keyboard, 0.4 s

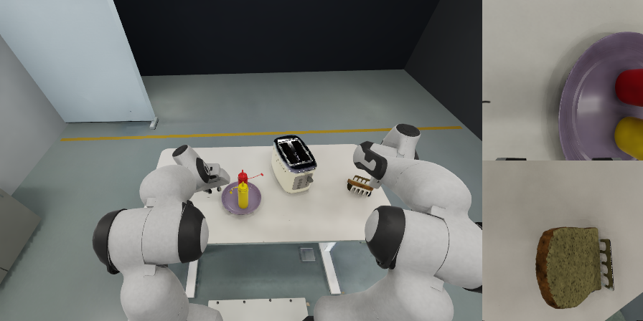R 558 760 613, 9 98 15, 50 -17 85, 78. L -141 861 608, 36 93 0, 93 -36 1, 35. Camera 961, -1 74 68, 100 2 0

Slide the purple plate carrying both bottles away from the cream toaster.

R> d3 f11 x1
